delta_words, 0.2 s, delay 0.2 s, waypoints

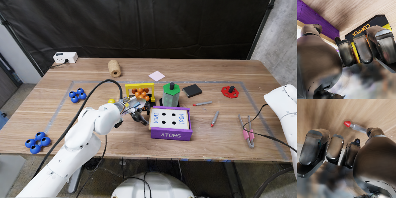R 653 602 549, 2 87 50, -100 0 5, 25, tips -21 -142 240, -20 -178 240, -3 -138 146, 20 -138 142, 36 -148 131. L -11 566 413, 35 94 -1, 4 0 100, 38, tips -32 143 230, -32 189 230, -6 148 137, 11 154 131, 27 162 117. Camera 631, -1 73 68, 100 1 0

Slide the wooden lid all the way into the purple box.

R right 0 tipaway 0 open 3t500499500i500501500m500500500 L right 6 up 1 near 1 tipaway 0 open 3t500501500i500499500m500500500r500500500
